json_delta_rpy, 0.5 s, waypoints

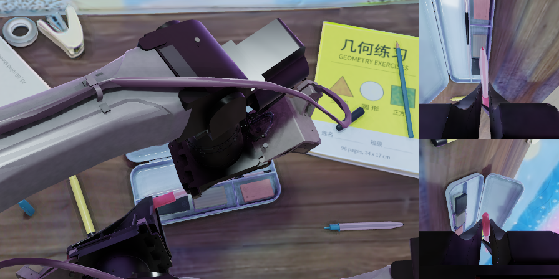R 176 47 93, 77 15 -62, 55 31 77, 11. L 204 -20 107, -1 -20 -98, -96 -28 7, 8. Camera 1 11 699, 41 -7 -91, -4 -100 6

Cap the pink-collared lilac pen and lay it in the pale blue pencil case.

{"right": {"position": {"x": -1.4, "y": 6.3, "z": -7.7}, "rotation": {"roll": -2.0, "pitch": -0.5, "yaw": 0.0}, "grip": 0.00}, "left": {"position": {"x": 3.4, "y": -5.1, "z": -7.0}, "rotation": {"roll": 1.8, "pitch": -0.1, "yaw": 0.8}, "grip": 0.00}}
